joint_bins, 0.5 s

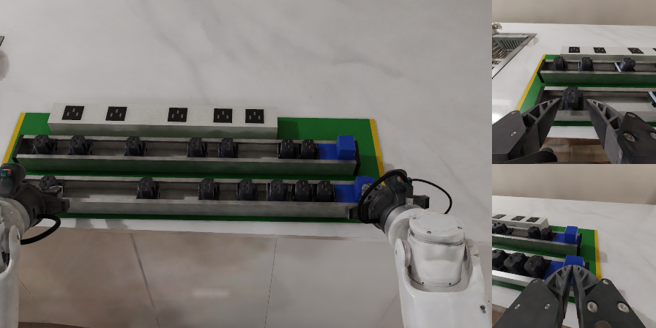R joints -84 -73 94 -100 10 45 12, 549 -256 88, 83 13 -54, 16 -99 0, 0. L joints 78 -66 -100 -91 -13 50 -15, 554 358 73, 79 -3 -62, -3 -100 1, 41. Camera -4 -1 884, 61 -2 -79, -2 -100 2

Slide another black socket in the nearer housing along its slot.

128 134 124 128 139 126 122 0 142 94 150 84 127 149 173 133
